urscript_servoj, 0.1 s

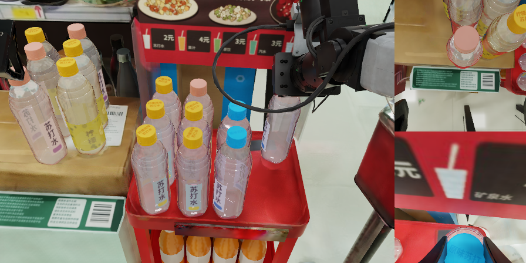R joints 11 81 64 -25 8 7, 405 -178 202, 74 0 -67, 0 -100 0, 30. L joints 13 78 98 -83 7 12, 281 278 306, 47 -1 -88, 1 -100 1, 98. Camera -85 1 551, 72 -2 -70, -1 -100 1
servoj([0.1852, 1.4201, 1.1131, -0.4414, 0.1383, 0.1264]) # right
rq_move(178) # right
servoj([0.2353, 1.3574, 1.7078, -1.4433, 0.1180, 0.2026]) # left
rq_move(0) # left

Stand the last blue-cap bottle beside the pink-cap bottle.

servoj([0.1907, 1.4050, 1.1573, -0.4237, 0.1483, 0.1266]) # right
rq_move(210) # right
